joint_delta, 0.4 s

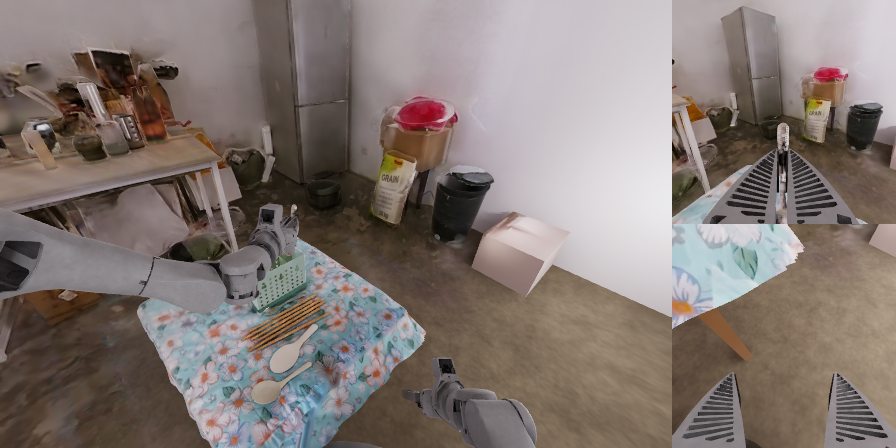R joints -67 0 1 -101 1 -54 -1, 438 -235 -124, 51 -1 -86, -2 -100 0, 119. L joints -36 51 129 -105 -84 -29 47, 737 165 285, 96 -13 -23, -15 -99 -5, 10. Base. Camera 40 27 721, 84 0 -54, 0 -100 0

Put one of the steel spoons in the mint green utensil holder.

L598440469618552375534490
